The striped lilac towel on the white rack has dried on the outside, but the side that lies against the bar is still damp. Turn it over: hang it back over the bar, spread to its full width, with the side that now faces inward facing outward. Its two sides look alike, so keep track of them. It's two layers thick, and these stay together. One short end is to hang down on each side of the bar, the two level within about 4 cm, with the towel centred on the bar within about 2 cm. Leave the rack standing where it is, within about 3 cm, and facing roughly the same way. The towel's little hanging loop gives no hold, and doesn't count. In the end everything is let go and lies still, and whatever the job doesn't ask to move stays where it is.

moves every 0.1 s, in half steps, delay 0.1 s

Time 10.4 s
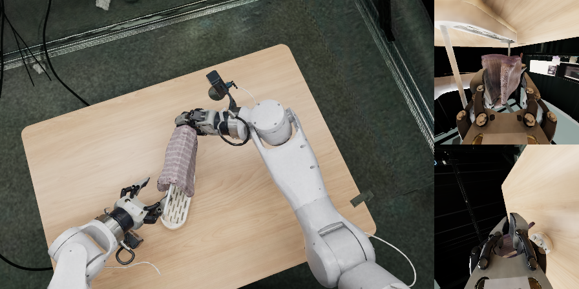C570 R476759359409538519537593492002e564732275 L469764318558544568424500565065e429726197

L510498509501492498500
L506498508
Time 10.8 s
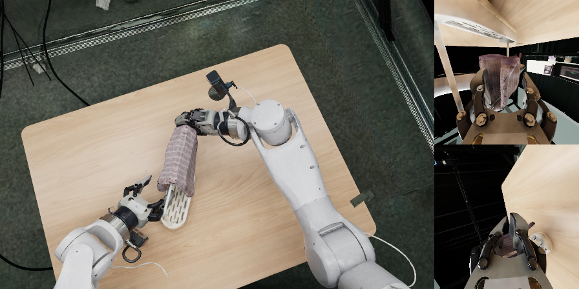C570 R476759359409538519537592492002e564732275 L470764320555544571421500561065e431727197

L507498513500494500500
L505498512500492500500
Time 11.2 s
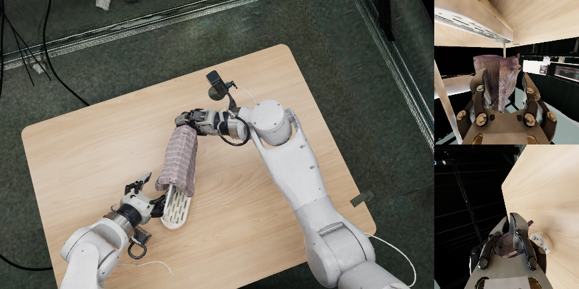C570 R476759359409538519537592492002e564732275 L471764322552544574418500557065e432728197

L501500511500494500500
L502500513500492500500
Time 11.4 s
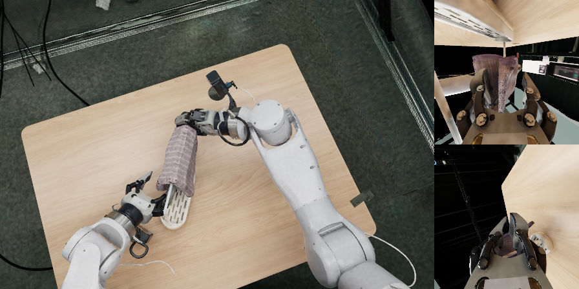C570 R476759359409538519537592492002e564732275 L471764323551544574417500556065e433728198

L502500513500492500500
L503498509
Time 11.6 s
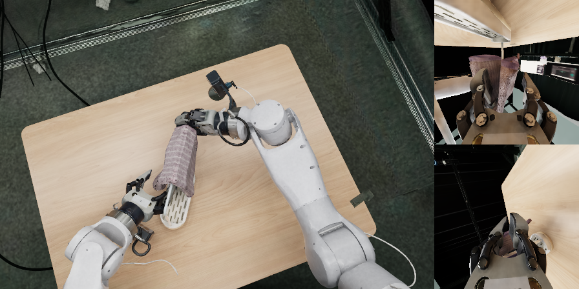C570 R476759359409538519537592492002e564732275 L471764325548544576415500553065e434729198

L503498509500496500500
L503498511500494500500
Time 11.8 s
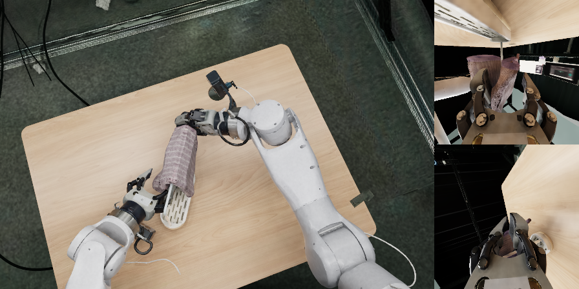C570 R476759359409538519537592492002e564732275 L471764325547544577415500552065e434729198

L504498514503494499500
L504498514503494499500
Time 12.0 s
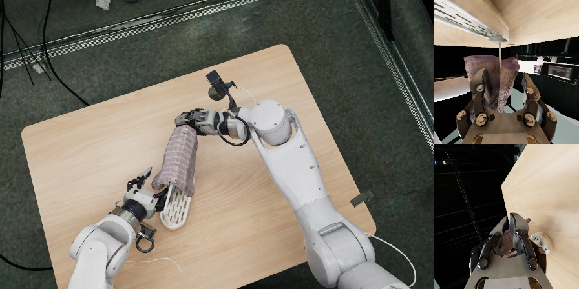C570 R476759359409538519537592492002e564732275 L471764327545543578413500550065e435730199

L501502509
L501502503
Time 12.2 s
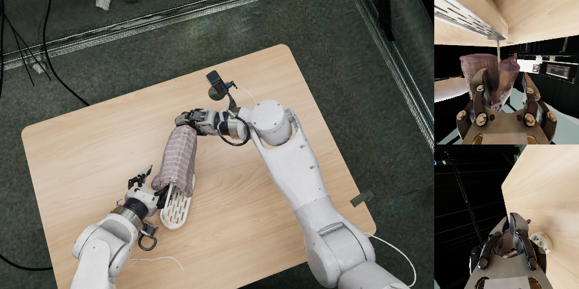C570 R476759359409538519537592492002e564732275 L471764328544543579413500549065e436730199

hold
hold
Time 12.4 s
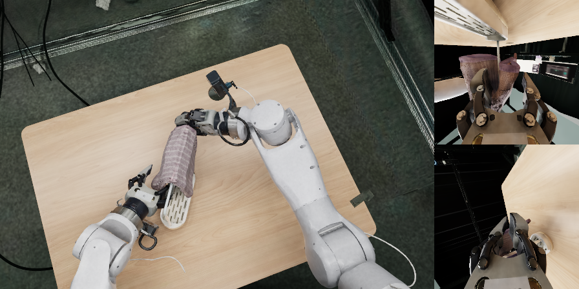C570 R476759359409538519537592492002e564732275 L471764328544543579413500549065e436730199

hold
L485498508504496508500
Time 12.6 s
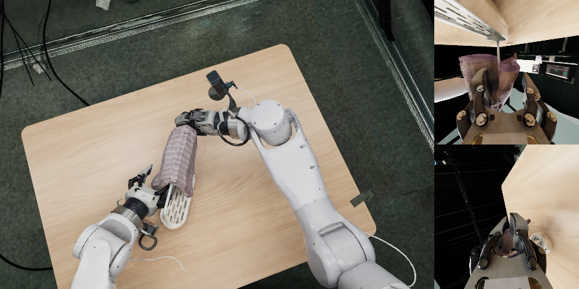C570 R476759359409538519537592492002e564732275 L471764328544543579413500549065e436730199

L466494514508490515500
L456488513516488524500
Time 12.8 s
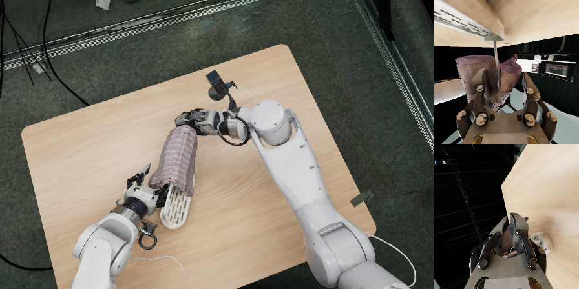C570 R476759359409538519537592492002e564732275 L468764329539543581411494545065e435730199

L457484510522488530500
L466484502526490538500
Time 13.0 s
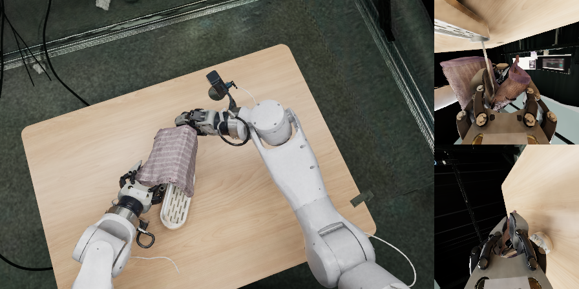C570 R476759359409538519537592492002e564732275 L462762331530540587410480540065e435730198

L473482500530490543500
L484482497532492544486
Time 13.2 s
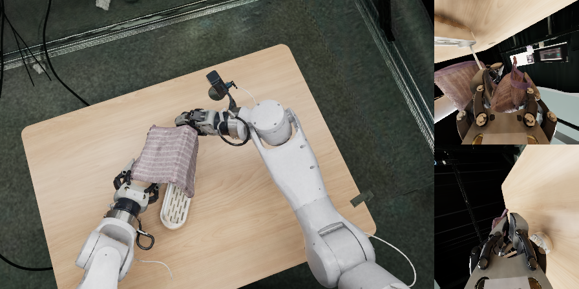C570 R476759359409538519537592492002e564732275 L458759332519534592414461532065e434730196

L492484493530494545486
L499490491526498544470
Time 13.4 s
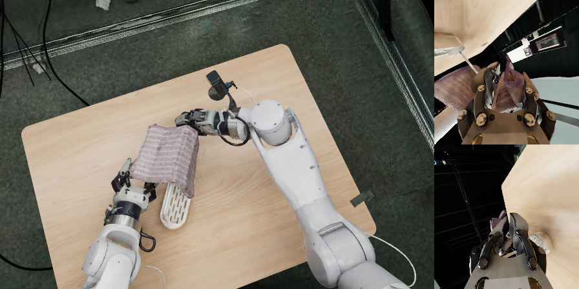C570 R476759359409538519537592492002e564732275 L457757331511526596421444524053e434730194

L504494493524500543478
L508506494518500537460e509506497
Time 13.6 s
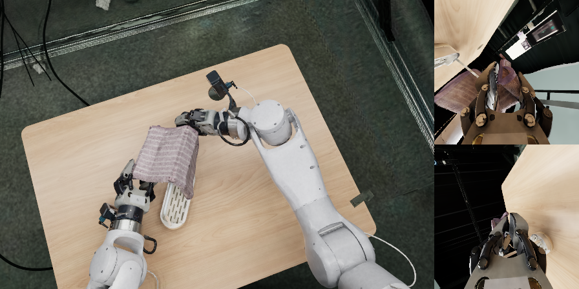C570 R476759359409538519537592492002e564732275 L457755331508517598431429518033e434730194

L513514493511500531467e511508497
L509510497505500516472
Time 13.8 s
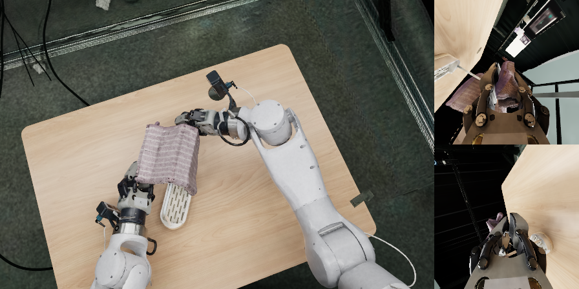C570 R476759359409538519537592492002e564732275 L458756331506513599441421514028e435730194

L503508497499500504473
L498504499500500500473
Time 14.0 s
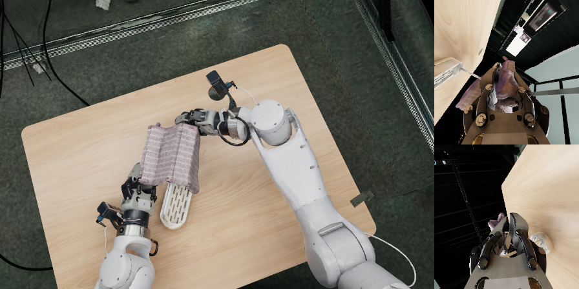C570 R476759359409538519537592492002e564732275 L458757330505514599442420514027e435731194

L500502500500500500473
hold
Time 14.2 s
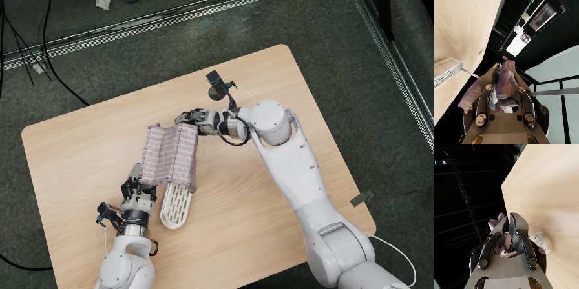C570 R476759359409538519537592492002e564732275 L458757330505513599442420514027e435731194

hold
hold
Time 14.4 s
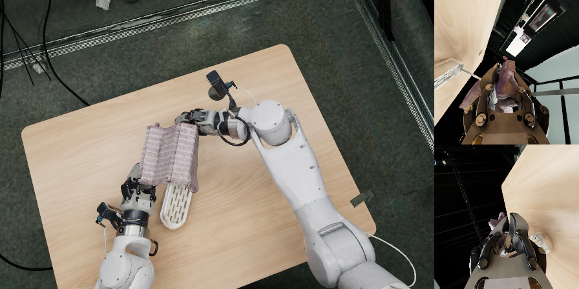C570 R476759359409538519537592492002e564732275 L458757330505513599442420514027e435731194

hold
hold
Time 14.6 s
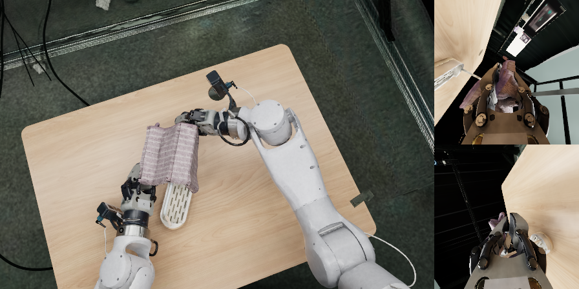C570 R476759359409538519537592492002e564732275 L458757330505514599442420514027e435731194

hold
hold
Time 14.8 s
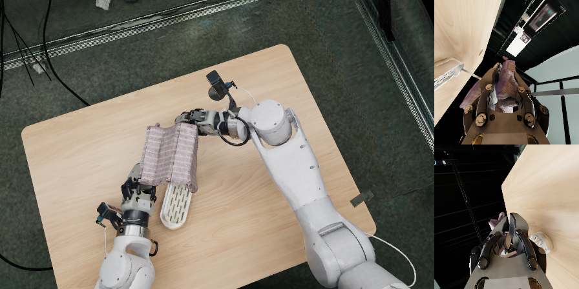C570 R476759359409538519537592492002e564732275 L458757330505514599442420514027e435731194

hold
R525494508 L487472494508500534490
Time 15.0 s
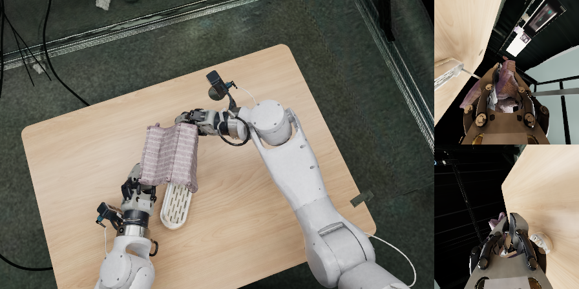C570 R476759359409538519537592492002e564732275 L458757330505514599442420514027e435730193

R550486516501500503500 L474444490514500567490
R573478515503504505512 L475426488517502579490
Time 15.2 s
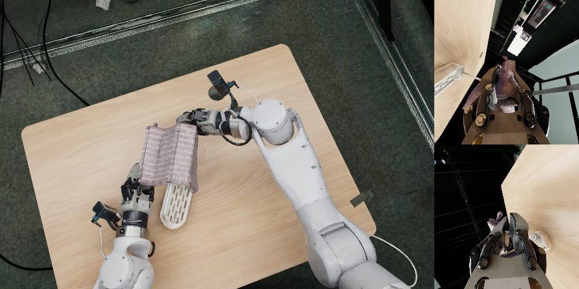C570 R480758360409538518537593493002e566733275 L455752329502510600464407510027e432728193

R580476504504506508512 L484424484519502579490
R588476492505506510524 L496422480519502579490
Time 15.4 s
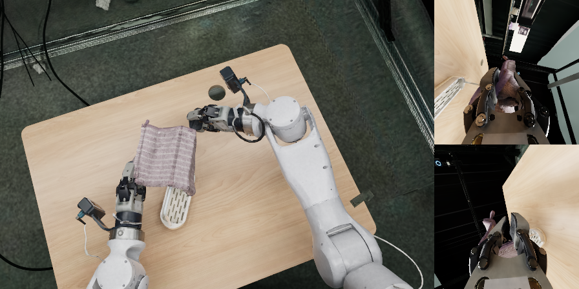C570 R488755361409535520534594493013e570736273 L453744328501503600493400503027e427724192

R594476488507506513518 L503422478517502579490
R593474483507506513527 L511418478517502579490e473472487
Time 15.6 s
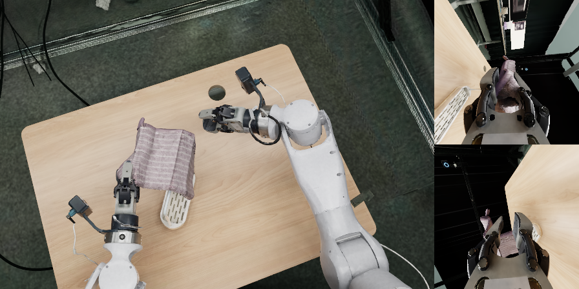C570 R496753359407530523530595495029e575740269 L453736326501497600522403497027e424721191

R592474481507506511519 L515418478517500579490e475472486
R588472475507508511537 L523418474520500578490
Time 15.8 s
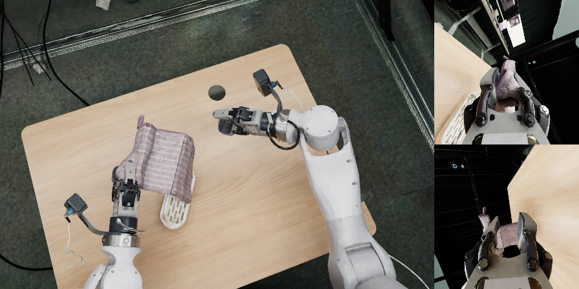C570 R505750357407526525526597497045e579743264 L454728324503492600550414492027e421718190

R583474470507508511528 L532418472519502579490
R579474464509506511540 L541418471518502577490
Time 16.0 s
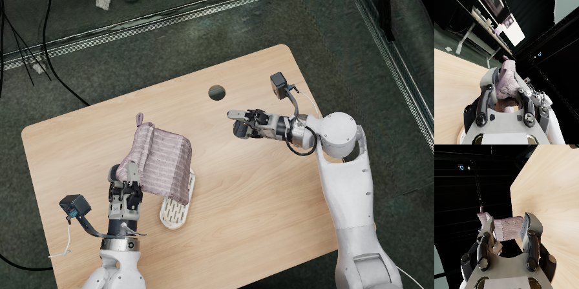C570 R513747354406521528522598498070e582746259 L457720321506487599573433486027e417714190

R577472463509506511529e549522446 L543412470518502577490
R575472461509508511540e551518445 L543406470515502572490
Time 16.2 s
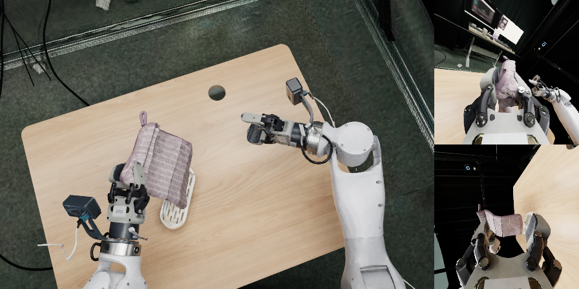C570 R520743350406516530517599501095e586748254 L462711318511483598589458483027e414709190

R574476458508508509531 L541398471517502566490e471448497
R546488475505504504519 L531388476513502550490e477452495
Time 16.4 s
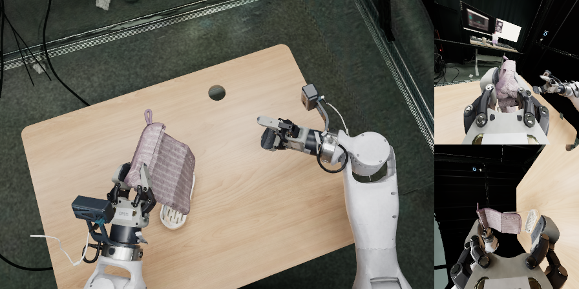C570 R526741347406512532514599503113e589749250 L465704316514482597595476482027e412705190

R519496493502502501505 L517382480509500537490
Re523498501 L497378489508500521490
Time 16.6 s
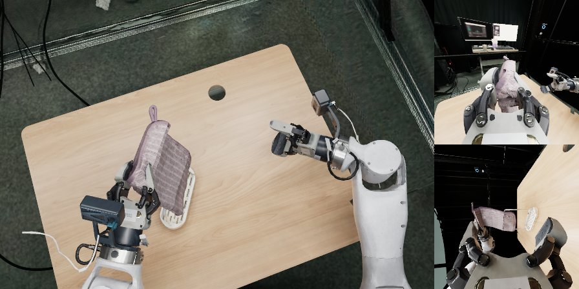C570 R529740345407511534514599505125e592750247 L468691313518482597598496481027e409699189

Re527498500 L485384495506502508490
R499504497 L470396501505500504490
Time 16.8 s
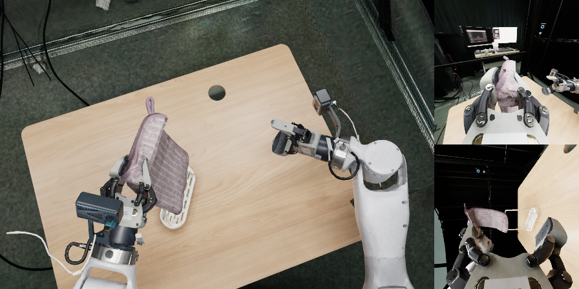C570 R530740346407511534513599505125e593750247 L466681313519482596598498480027e407694189

L461402504
L474442502
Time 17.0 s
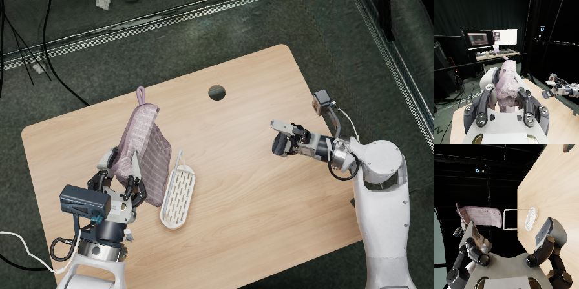C570 R529740345406511534513599504125e594750247 L463672313519481596598499480026e406690188

L487474500
hold
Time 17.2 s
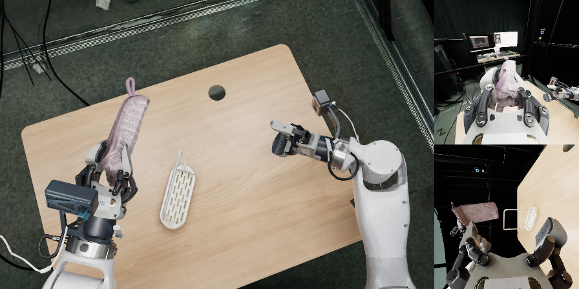C570 R530740345407511534513599505125e594750247 L462669313519480596598500481026e405688188

hold
hold
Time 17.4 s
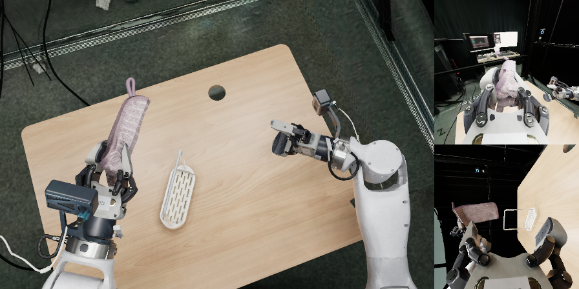C570 R530740345407511534513599505125e594750247 L461669313519480596598500481026e405688188

hold
hold
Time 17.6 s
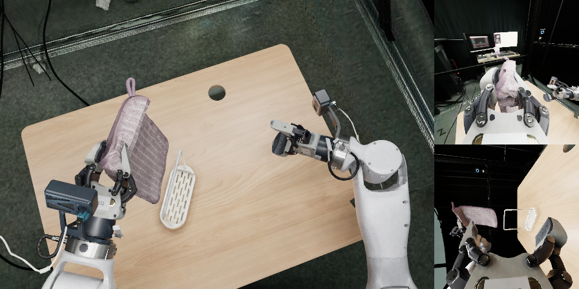C570 R530740345407511534513599505125e594750247 L461669313519480596598500481026e405688188

hold
hold
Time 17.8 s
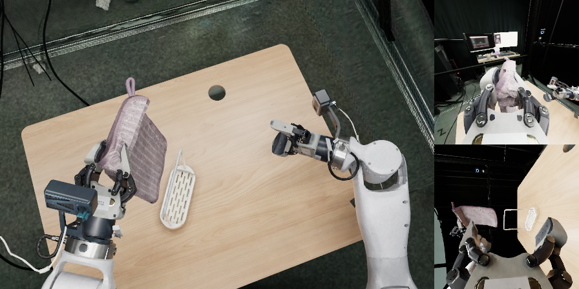C570 R530740345407511534513599505125e594750247 L461669313519480596598500481026e405688188

hold
hold
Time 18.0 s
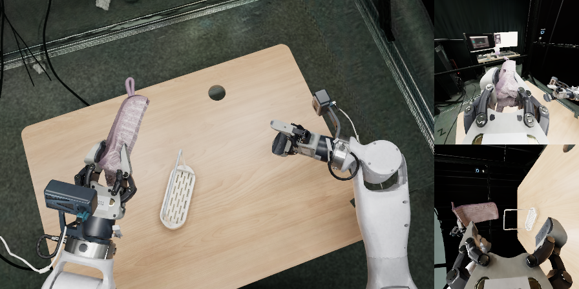C570 R530740345407511534513599505125e594750247 L461669313519480596598500481026e405688188

hold
hold
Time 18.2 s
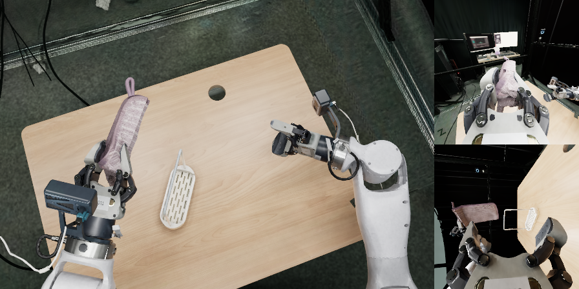C570 R530740345407511534513599505125e594750247 L461669313519480596598500481026e405688188

hold
hold
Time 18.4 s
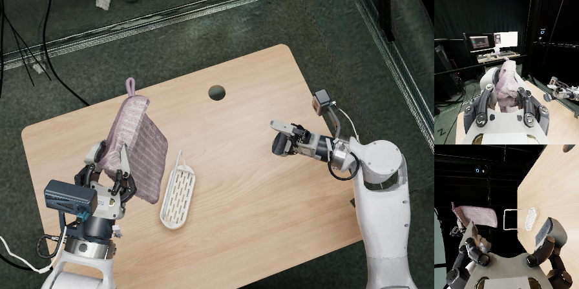C570 R530740345407511534513599505125e594750247 L461669313519480596598500481026e405688188

hold
hold
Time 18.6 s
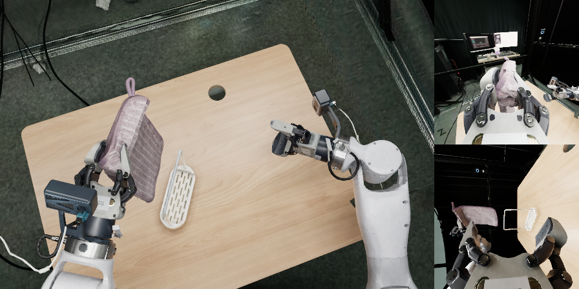C570 R530740345407511534513599505125e594750247 L461669313519480596598500481026e405688188

hold
hold
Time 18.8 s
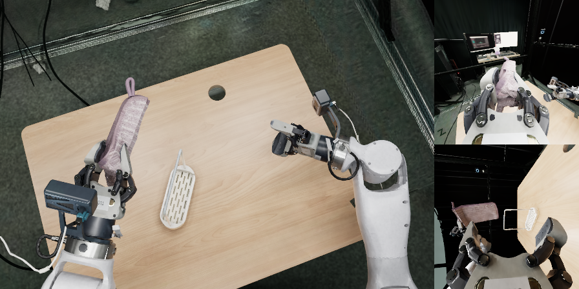C570 R530740345407511534513599505125e594750247 L461669313519480596598500481026e405688188

hold
hold
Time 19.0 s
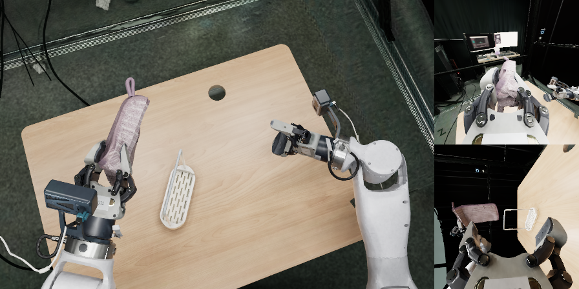C570 R530740345407511534513599505125e594750247 L461669313519480596598500481026e405688188

hold
hold
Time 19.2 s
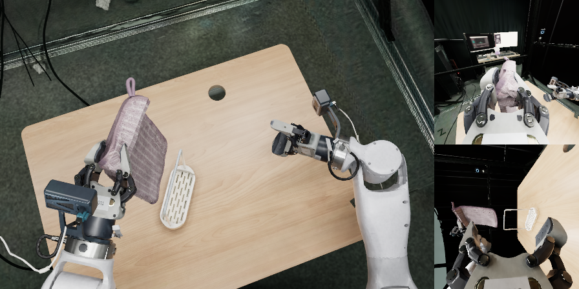C570 R530740345407511534513599505125e594750247 L461669313519480596598500481026e405688188

hold
hold
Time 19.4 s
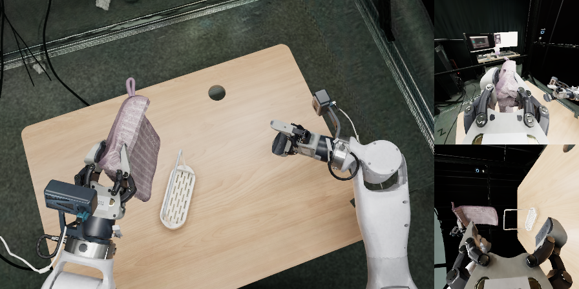C570 R530740345407511534513599505125e594750247 L461669313519480596598500481026e405688188

hold
hold
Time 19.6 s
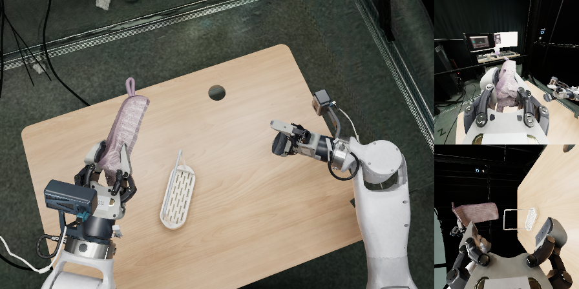C570 R530740345407511534513599505125e594750247 L461669313519480596598500481026e405688188

hold
hold
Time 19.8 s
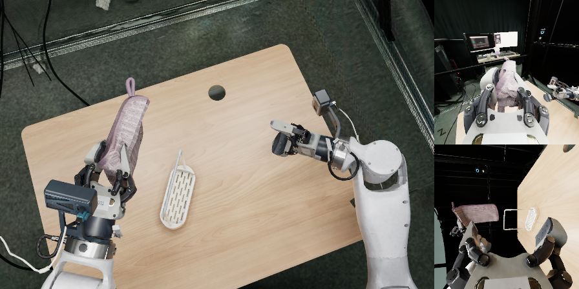C570 R530740345407511534513599505125e594750247 L461669313519480596598500481026e405688188

hold
hold
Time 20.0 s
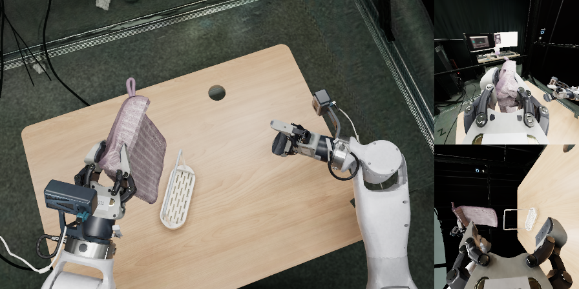C570 R530740345407511534513599505125e594750247 L461669313519480596598500481026e405688188

hold
hold
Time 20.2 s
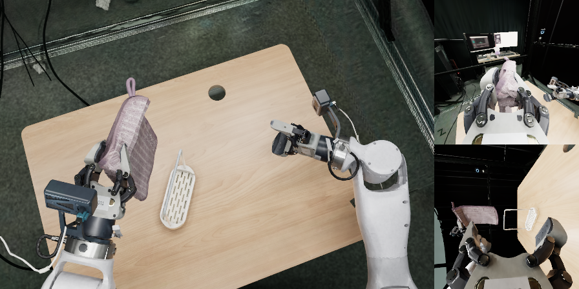C570 R530740345407511534513599505125e594750247 L461669313519480596598500481026e405688188

hold
hold
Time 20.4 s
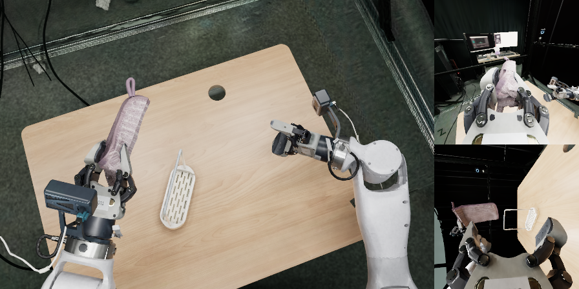C570 R530740345407511534513599505125e594750247 L461669313519480596598500481025e405689187

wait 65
L501544503497500501490
L501588503496500501490
L505620504490502499490
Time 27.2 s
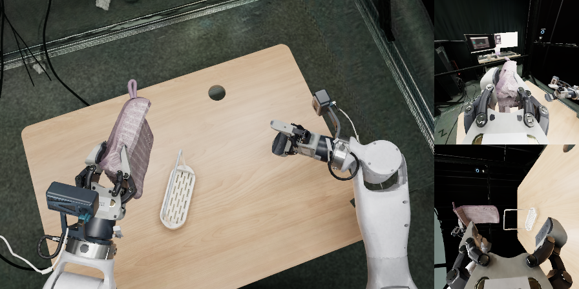C570 R530740345407511534513599505125e594750247 L461673314519479596598501481025e405689187

L508620502492502499490
L517614499
